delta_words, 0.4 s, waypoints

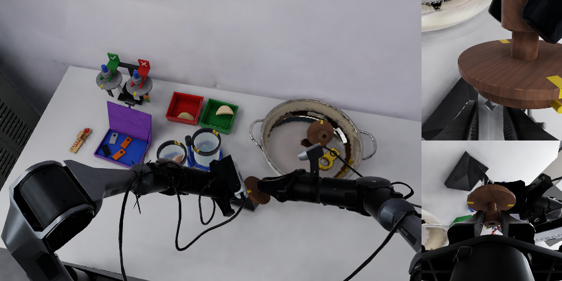R 130 683 256, -80 52 31, -60 -63 -50, 26. L 80 733 256, 77 64 8, 23 -16 -96, 17. Camera 796, 0 88 48, 100 0 0

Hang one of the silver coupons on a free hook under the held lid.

R left 1 tipaway 0 close 26 L up 1 tipright 1 open 15
